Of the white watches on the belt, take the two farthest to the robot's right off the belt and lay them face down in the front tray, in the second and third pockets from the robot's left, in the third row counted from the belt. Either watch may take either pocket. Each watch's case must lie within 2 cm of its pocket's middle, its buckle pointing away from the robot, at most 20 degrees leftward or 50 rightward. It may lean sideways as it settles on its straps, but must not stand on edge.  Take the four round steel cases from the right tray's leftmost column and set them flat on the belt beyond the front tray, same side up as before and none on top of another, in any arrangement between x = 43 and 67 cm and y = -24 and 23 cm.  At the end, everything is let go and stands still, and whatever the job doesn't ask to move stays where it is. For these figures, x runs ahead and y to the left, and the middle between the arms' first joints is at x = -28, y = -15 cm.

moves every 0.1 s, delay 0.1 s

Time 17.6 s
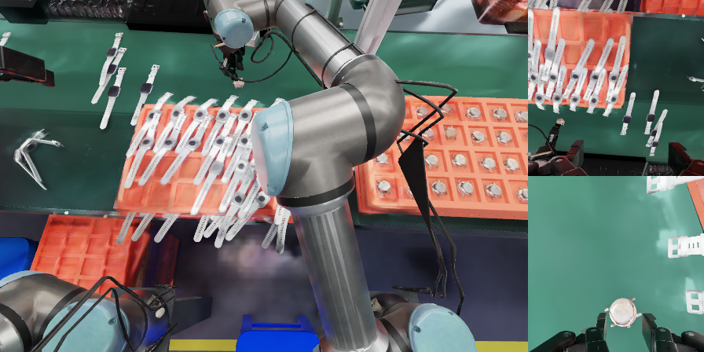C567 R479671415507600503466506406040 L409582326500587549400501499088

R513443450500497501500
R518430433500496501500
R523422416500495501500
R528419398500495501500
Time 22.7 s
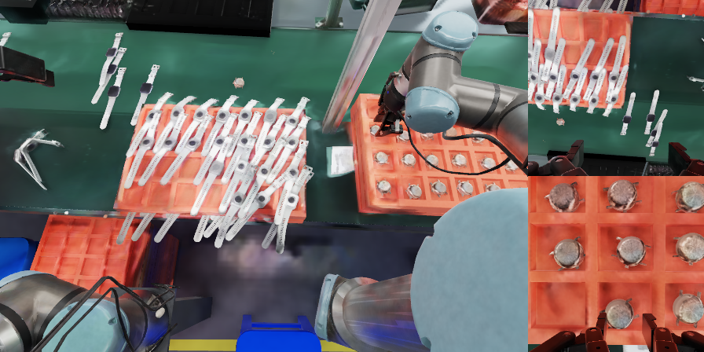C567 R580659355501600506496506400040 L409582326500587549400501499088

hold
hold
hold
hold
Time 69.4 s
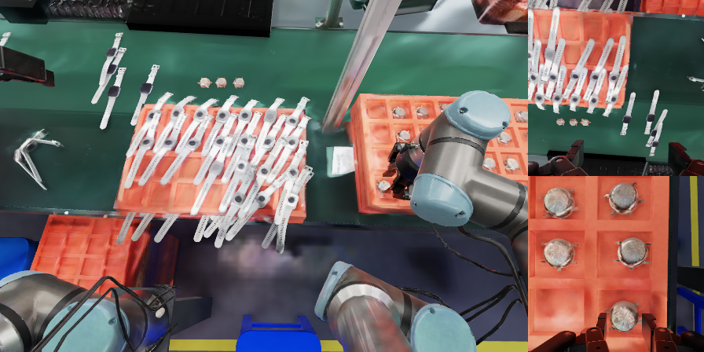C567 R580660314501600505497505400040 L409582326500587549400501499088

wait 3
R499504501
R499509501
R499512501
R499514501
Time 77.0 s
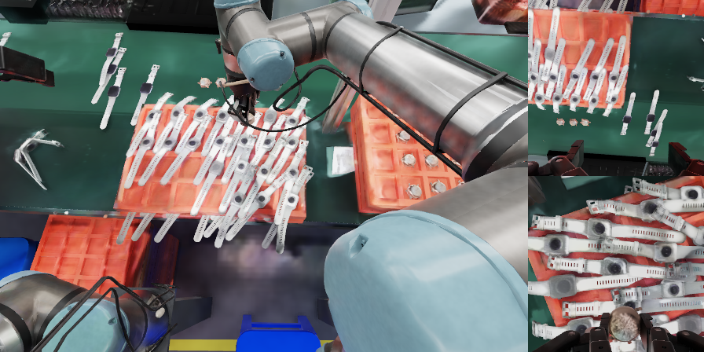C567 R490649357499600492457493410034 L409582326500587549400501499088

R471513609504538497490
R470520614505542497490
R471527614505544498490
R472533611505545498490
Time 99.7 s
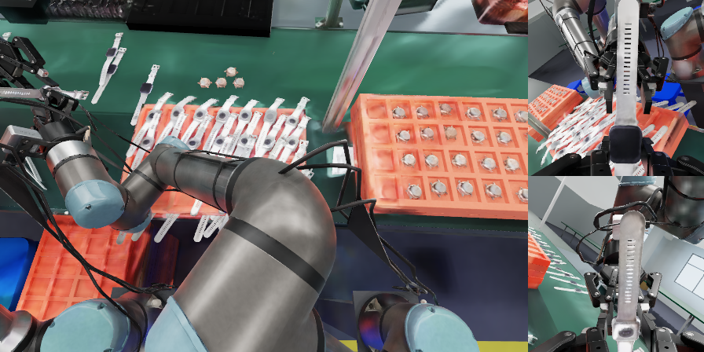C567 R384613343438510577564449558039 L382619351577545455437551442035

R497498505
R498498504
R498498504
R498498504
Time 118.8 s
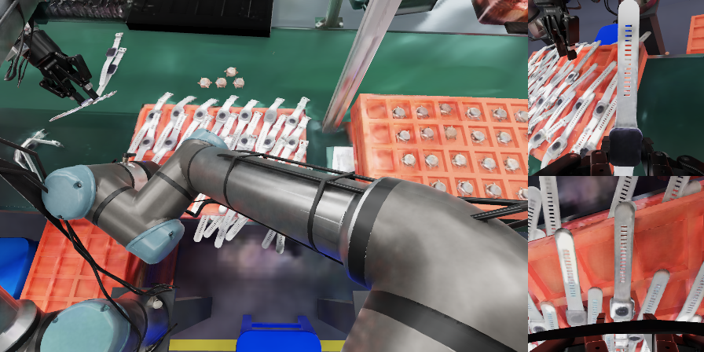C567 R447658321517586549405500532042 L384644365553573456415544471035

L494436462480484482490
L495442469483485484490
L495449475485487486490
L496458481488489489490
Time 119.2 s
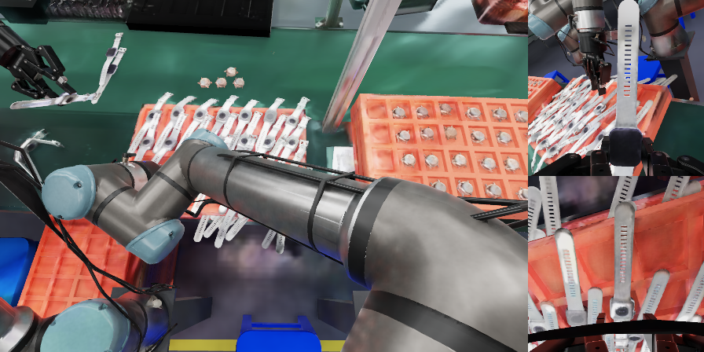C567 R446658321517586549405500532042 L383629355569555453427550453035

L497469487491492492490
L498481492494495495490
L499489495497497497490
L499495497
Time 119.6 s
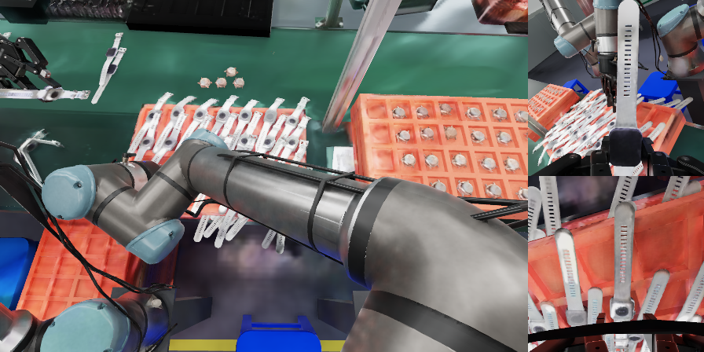C567 R446658321517586549405500532042 L382620351576546454435551444035

L500498499
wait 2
R497500501500500502500
R491499504502503505500
R481497509504506511500
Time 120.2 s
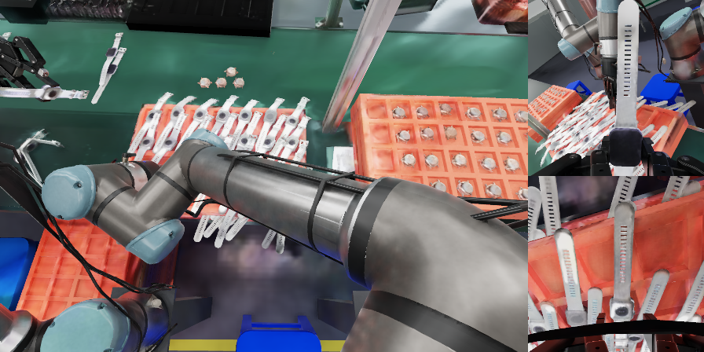C567 R446658321516586549405500532042 L382619351577545455436551442035

R469495516507511518500
R455492522509515526500
R444487527511519534500
R434482531512522541500
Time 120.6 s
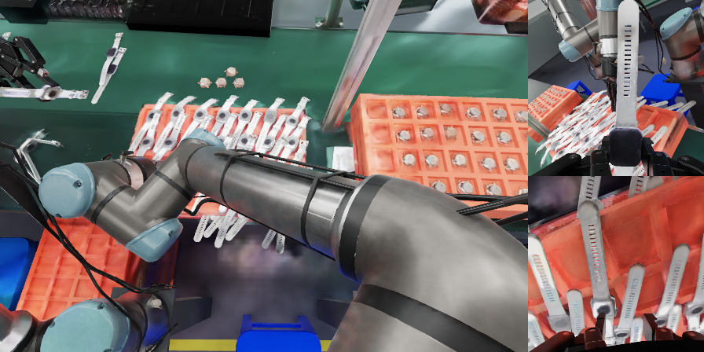C567 R440656324509585552409486539042 L382619351577545455436551442035

R427476534513525548500
R422470535512526554500
R420463535511527559500
R421457533509526563500
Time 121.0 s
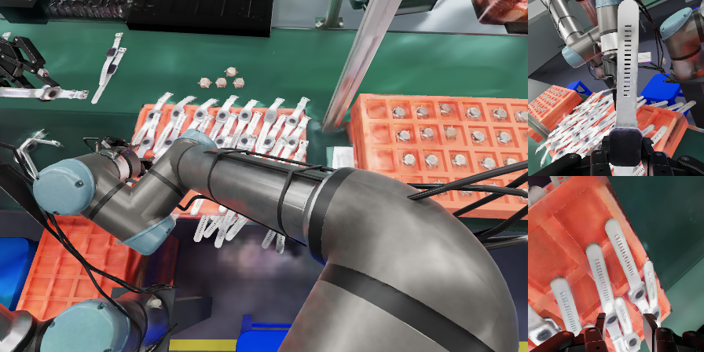C567 R423651332489578561431450552042 L382619351577545455436551442035

R424452530507525566500
R430448526505523567500
R436445521503520568500
R444444516501517567500
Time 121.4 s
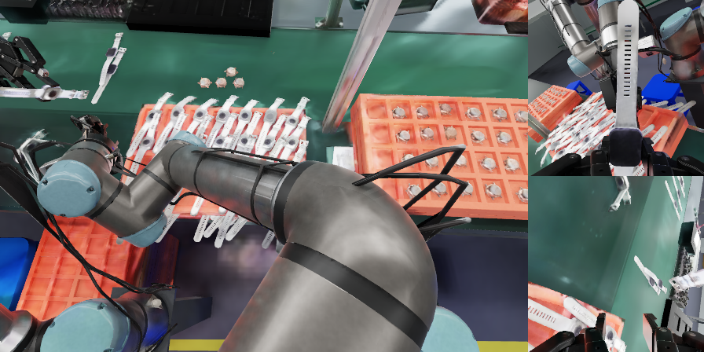C567 R404640339465561571479421558042 L382619351577545455436551442035

R453444511500513565500
R461446506499510562500
R470451502498507557500
R477456499498504551500
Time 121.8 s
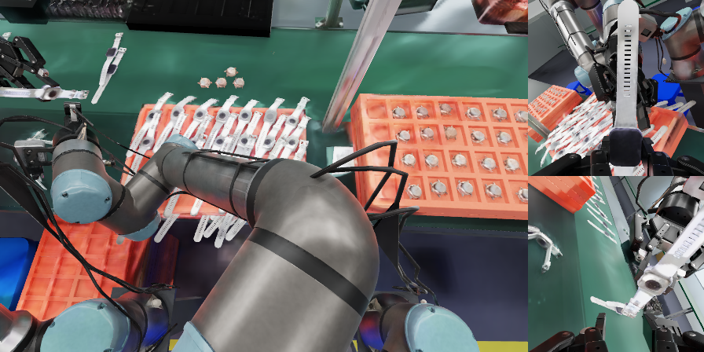C567 R391626343447536577530424557042 L382619351577545455436551442035

R483463497498502543500
R489471496498500535500
R493479496498500525500
R496488497499499516500
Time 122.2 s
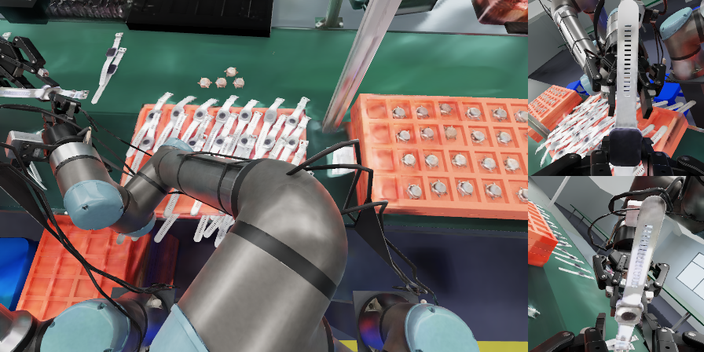C567 R387616342439516578558442557042 L382619351577545455436551442035

R498494499499500509500
R498498499500500504500
R499500500
hold
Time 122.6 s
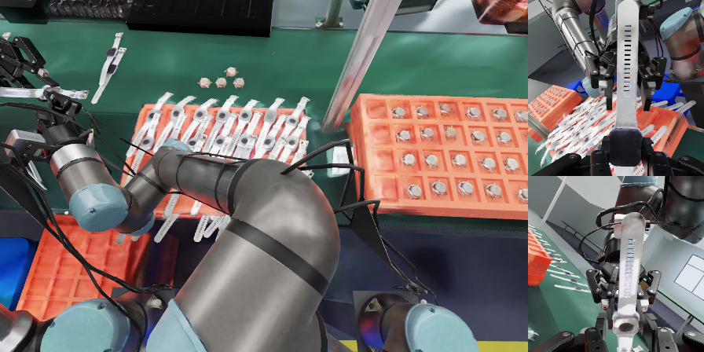C567 R386614342438510577563448558042 L382619351577545455436551442035

hold
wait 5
R499499502
R497498504
R496497505
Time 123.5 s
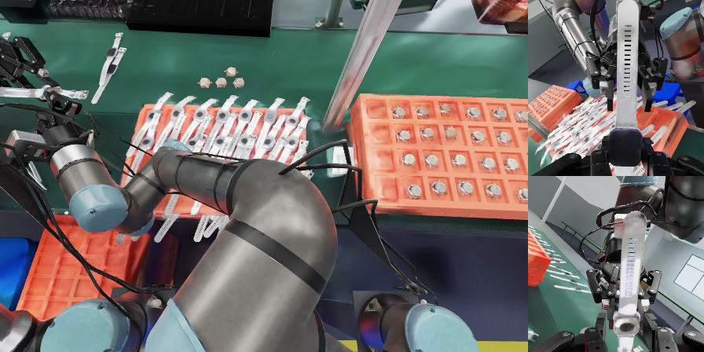C567 R386614342438510578564448557042 L382619351577545455436551442035

R496496506
R496497506
R496497506
R496497506
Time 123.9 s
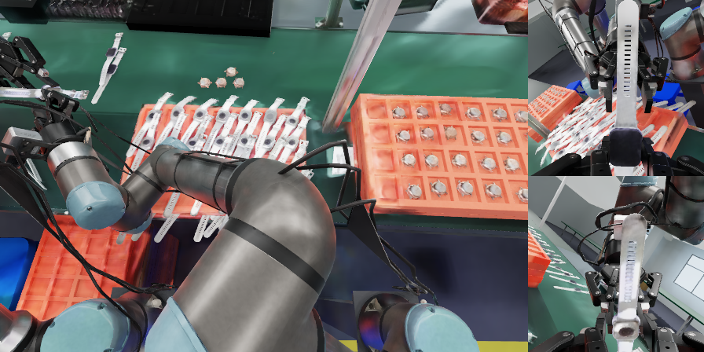C567 R385613343438510578563448557042 L382619351577545455436551442035

R497497505
R497497505
R498498504
R498498504
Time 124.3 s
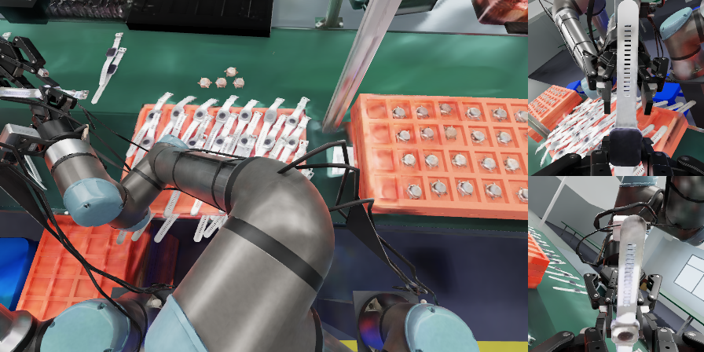C567 R384613344438510578563448557042 L382619351577545455436551442035

R498498504
R498498504
R498498504
R498498504
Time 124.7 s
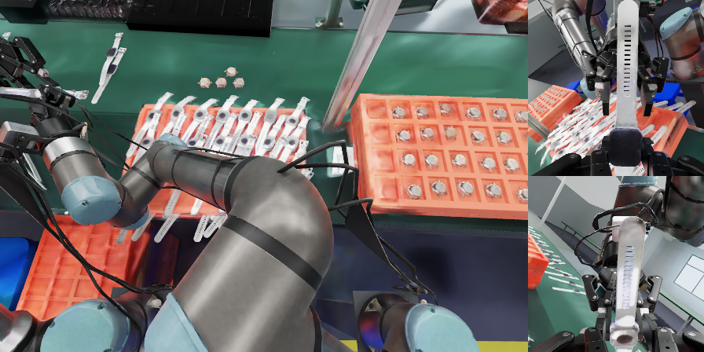C567 R383612344438510578563448557042 L382619351577545455436551442035

R498499504
R498499504
R497499504
R498499503
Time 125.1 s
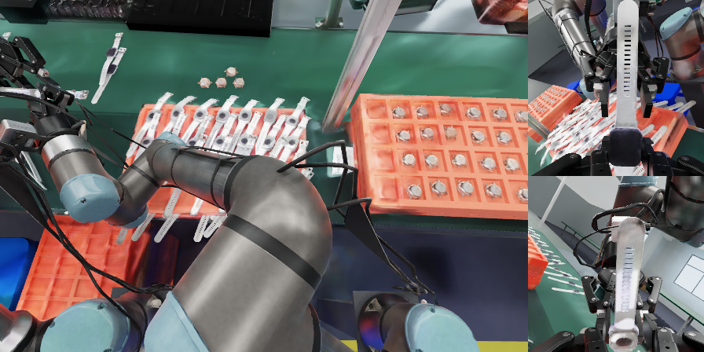C567 R383612345438510578563448557042 L382619351577545455436551442035

R498499502500500501466
R499499502500500501466
R499499502499500500466
hold
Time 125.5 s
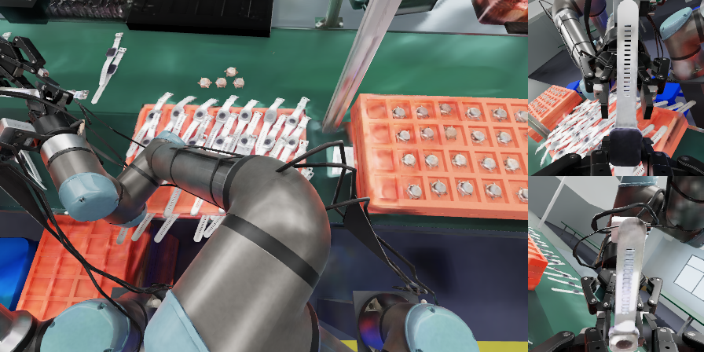C567 R382612346438510578564448557034 L382619351577545455436551442035

R500499501500500500481
R500499501500500500488
R500499501500500500488
R500499500500500500488
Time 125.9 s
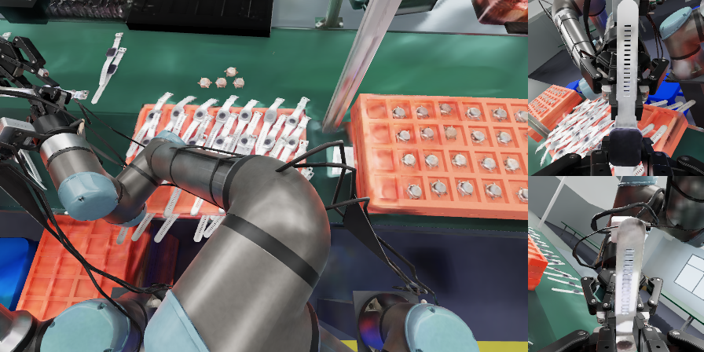C567 R382612346438510578564449558020 L382620351577545455436551443035

L500499499500500500529
L499499499500500500529
L499499499499500500529
L499499499499500500529
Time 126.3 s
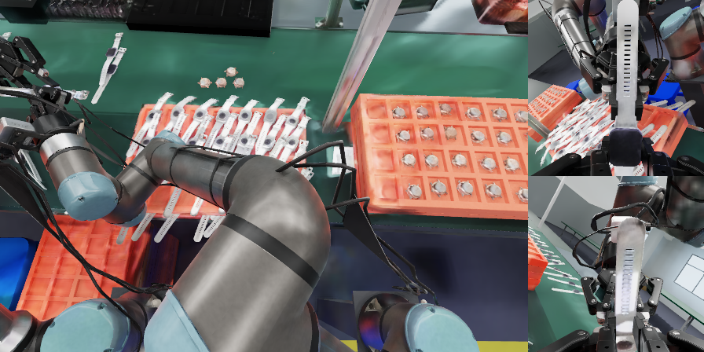C567 R382612346438510578564449558020 L382619351577545455436551442039

L499499500500500500521
L499500500500500500507
hold
hold
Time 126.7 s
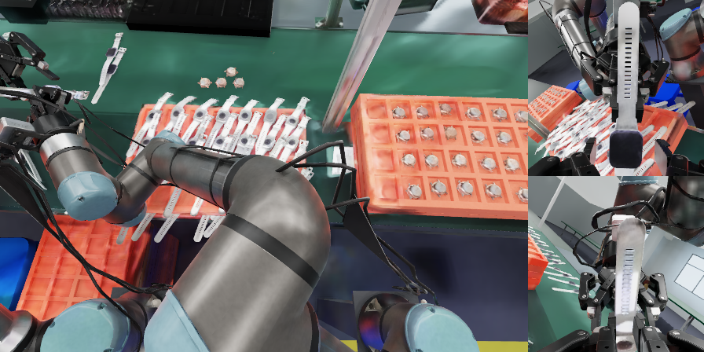C567 R382612346438510578563449558020 L382619351577545455436551442064

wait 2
R500501501500500499490
R500505501500500496490
R500512502500500490490
R499521502499500483490
R500530502499500475490
R502539500499499468490
R504546498499498461490
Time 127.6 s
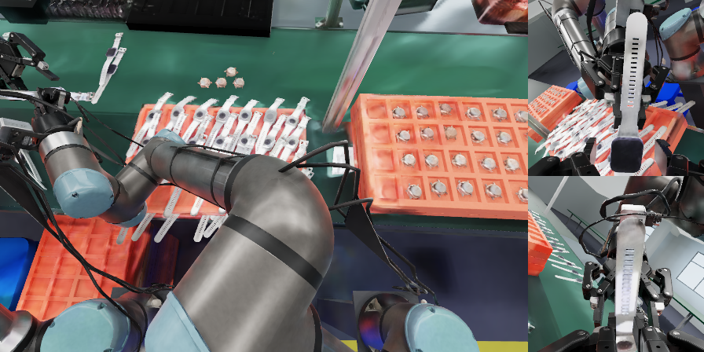C567 R382615347439518578557441558020 L382619351577545455436551442064

R508553495499496455490
R514558492498494450490
R520561488498492445490
R528563483497489442490
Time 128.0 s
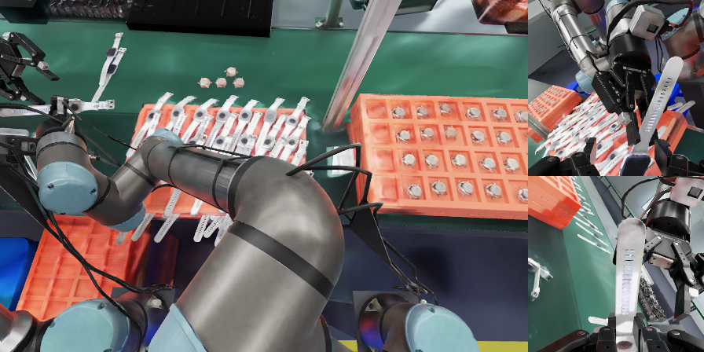C567 R384627346448538576532426559020 L382619351577545455436551442064

R535563479496486440490
R542561474495484438490
R549558471494481438490
R555553467492479438490
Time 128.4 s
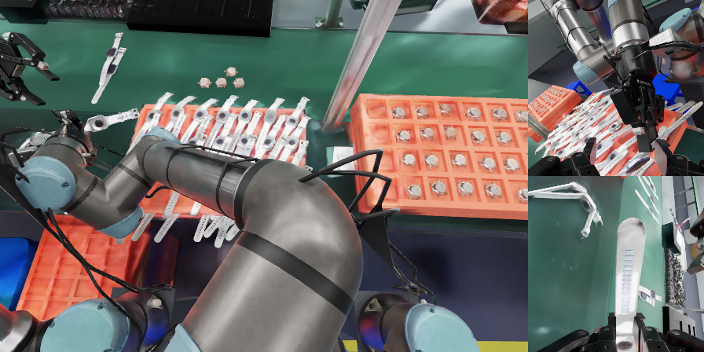C567 R391642342465562570487422562020 L382619351577545455436551442064

R559547465491478440490
R562540464489477442490
R563533464488477446490
R562526465488477450490
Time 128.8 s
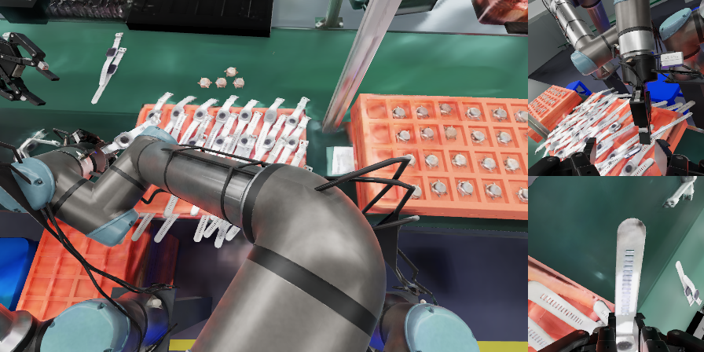C567 R405654334490578562442445560020 L382619351577545455436551442064

R559520467488478454490
R554515469488480460490
R547511473489483466490
R539507478491486473490
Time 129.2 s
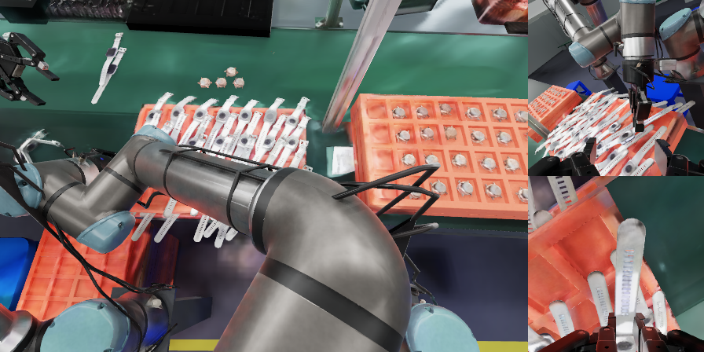C567 R419659327511583554416478550020 L382619351577545455436551442064

R528504484493490480490
R518503489495493487490
R511502494497496492490
R506501496499498496490
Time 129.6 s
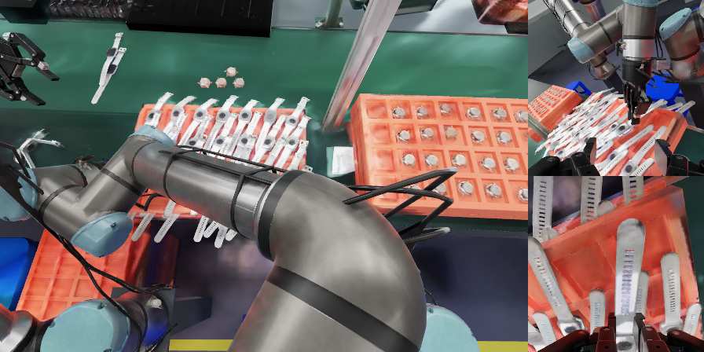C567 R426660323521584551410497543020 L382619351577545455436551442064

R503501498
R501501498
hold
hold
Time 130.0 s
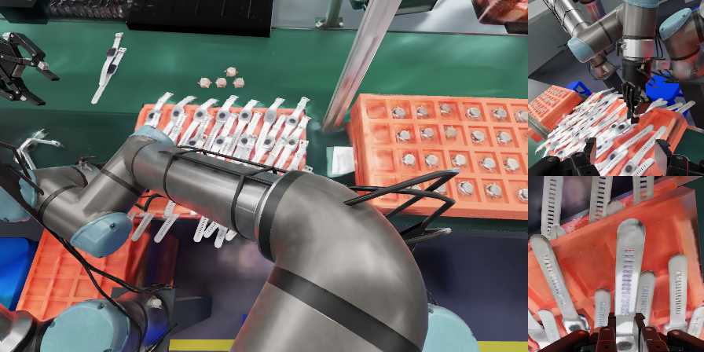C567 R427661322523583550409500541020 L382619351577545455436551442064

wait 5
R500505501
R500509501
R500514500
R500517500
R500517500
R500516500
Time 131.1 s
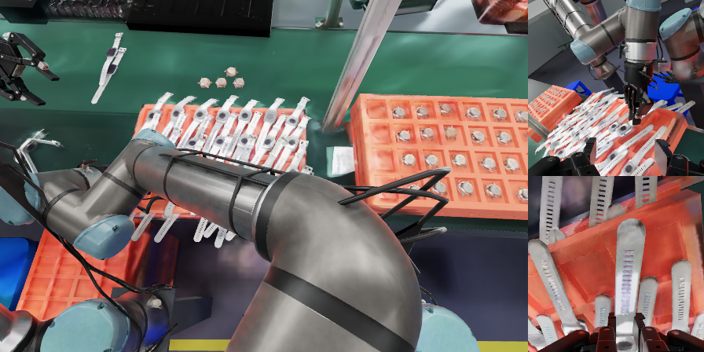C567 R427663322523583550409500541020 L382619351577545455436551442064

R500514500
R500512500
R500509500
R500507500
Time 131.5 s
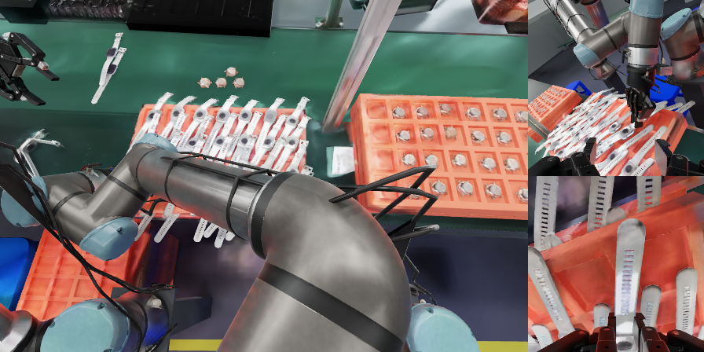C567 R428666322523583550409500541020 L382619351577545455436551442064

R500504500499500500514
R500503500499500500514
R500502501500500500514
R500501501500500500514
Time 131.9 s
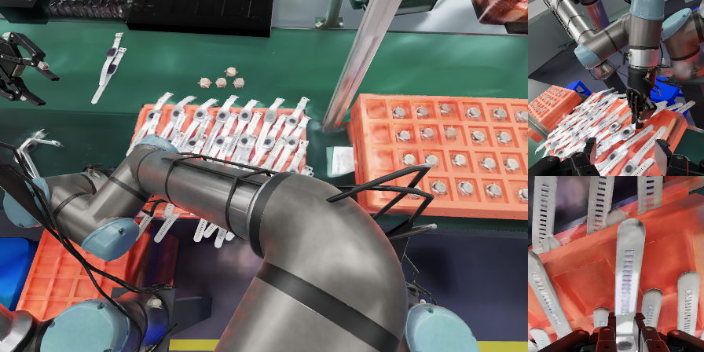C567 R427667322523583550409500541024 L382619351577545455436551442064

R500495501500500500505
R500490501
R500485501
R500480501
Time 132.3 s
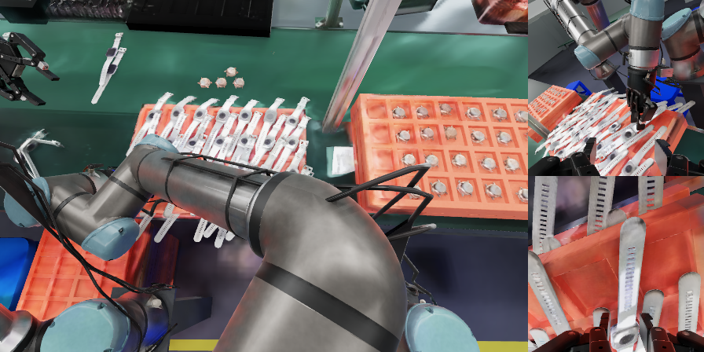C567 R428667322523583550409500541034 L382619351577545455436551442064

R500476501
R500475500
R500475500500500500508
R499475500500500500508
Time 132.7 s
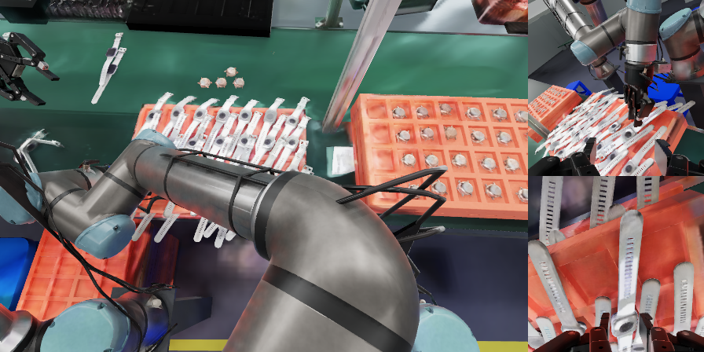C567 R428663322523583550409501541034 L382619351577545455436551442064

R499480500500500500508
R499485500500500500508
R499490500
R500493500
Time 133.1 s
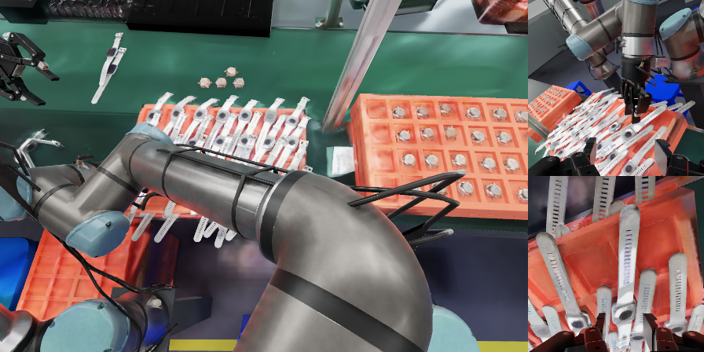C567 R428659322524583550409501541042 L382619351577545455436551442064

R500495500
R500496500
R499496500
R499497500
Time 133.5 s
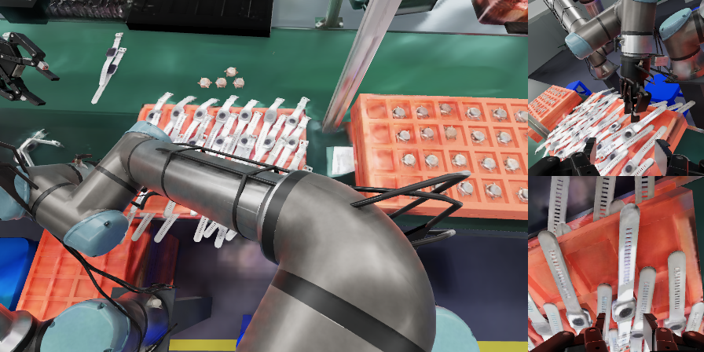C567 R428658322524583550409501541042 L382619351577545455436551442064

hold
hold
hold
hold
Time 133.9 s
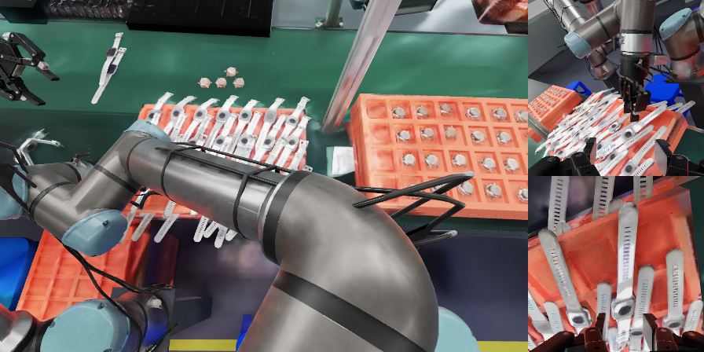C567 R428657322523583550409501541042 L382619351577545455436551442064

hold
hold
hold
hold
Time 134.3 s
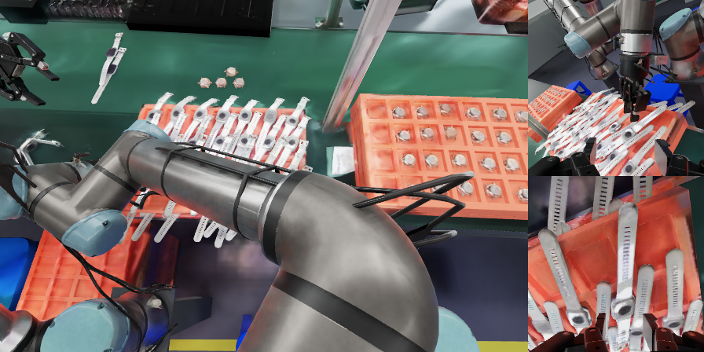C567 R427657322523583550409501541042 L382619351577545455436551442064

hold
hold
hold
hold
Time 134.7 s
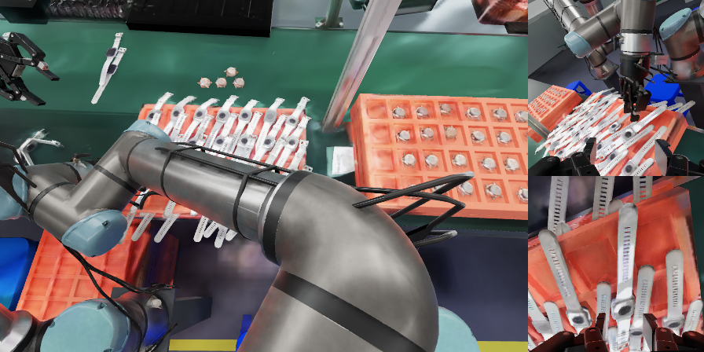C567 R427657322523583550409501541042 L382619351577545455436551442064

hold
hold
hold
hold
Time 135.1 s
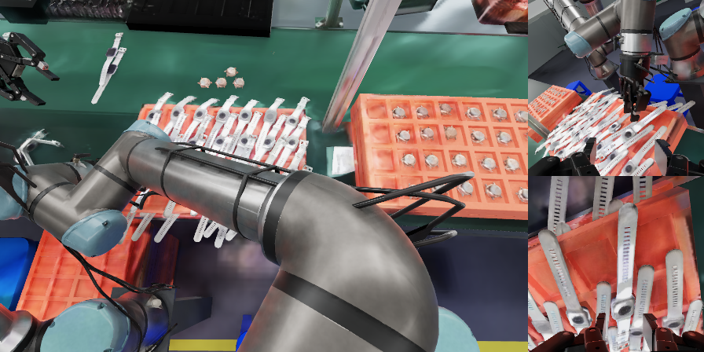C567 R427657322523583550409501541042 L382619351577545455436551442064

done
